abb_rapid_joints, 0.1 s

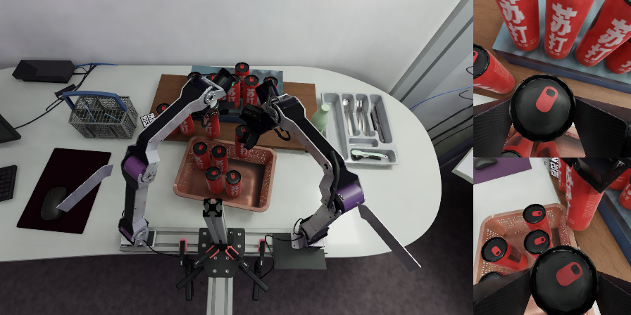R joints 27 92 84 -55 -22 -35, 310 -65 230, 20 51 -83, 93 -38 -1, 55. L joints -38 119 121 -73 -22 -44, 402 54 230, 47 10 -88, 18 -98 -1, 55. Camera -158 -47 940, 47 0 -88, 1 -100 0
T_ROB_R: MoveAbsJ [27.2,91.8,83.5,-54.6,-21.7,-35.2], vmax, fine, tool0;
T_ROB_R: g_MoveTo 54.9;
T_ROB_L: MoveAbsJ [-38.1,118.9,121.5,-73.4,-21.8,-44.2], vmax, fine, tool0;
T_ROB_L: g_MoveTo 54.9;

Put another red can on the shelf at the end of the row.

T_ROB_R: MoveAbsJ [27.1,95.9,88.9,-55.0,-21.9,-34.9], vmax, fine, tool0;
T_ROB_R: g_MoveTo 13.8;
T_ROB_L: MoveAbsJ [-36.2,121.7,127.0,-77.6,-24.0,-50.6], vmax, fine, tool0;
T_ROB_L: g_MoveTo 13.6;
